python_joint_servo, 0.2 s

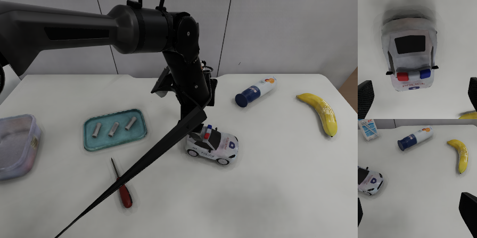R joints 3 1 -28 -1 62 2, 115 -303 264, 84 7 -54, 5 -100 -5, 100. L joints -46 125 -103 -12 58 -109, 313 -82 116, 2 -32 -95, 93 -35 14, 100. Camera 3 -15 465, 66 -2 -75, -2 -100 1
right.servo_j([0.058, 0.015, -0.491, -0.012, 1.087, 0.042])
right.gripper.move(0.100)
left.servo_j([-0.799, 2.186, -1.800, -0.205, 1.004, -1.902])
left.gripper.move(0.100)

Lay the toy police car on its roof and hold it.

left.servo_j([-0.805, 2.189, -1.813, -0.212, 1.021, -1.911])
